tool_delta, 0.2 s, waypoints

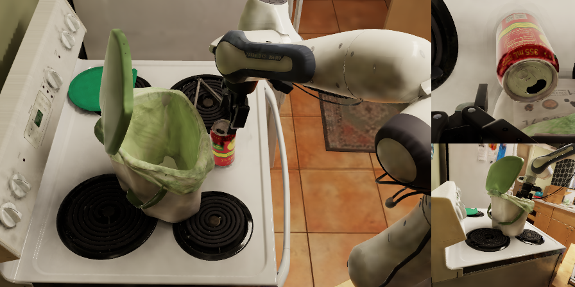R 27 916 865, -22 97 -6, 17 -3 -99, 87. Camera 1054, 0 76 65, 100 0 0

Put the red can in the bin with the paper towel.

R503498536503501500501
